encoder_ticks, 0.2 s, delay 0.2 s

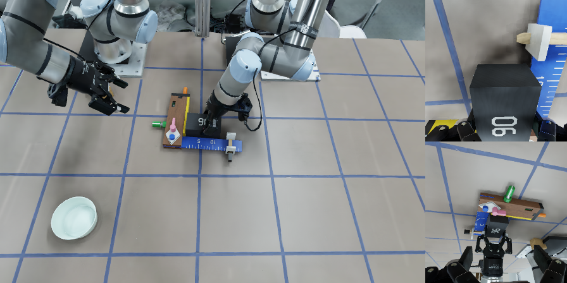R joints 71 -95 117 -89 -55 53, 409 -209 217, -13 66 -74, -98 -19 0, 87. L joints -109 -106 -128 -30 71 255, 377 11 42, -2 -34 -94, 100 -6 0, 71. Camera 891 -2 803, -51 5 -86, 1 100 5
2858,969,3376,1037,1419,2649,87,810,841,596,1703,2860,4945,71

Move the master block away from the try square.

2858,969,3376,1037,1419,2649,87,816,941,614,1583,2859,4952,31
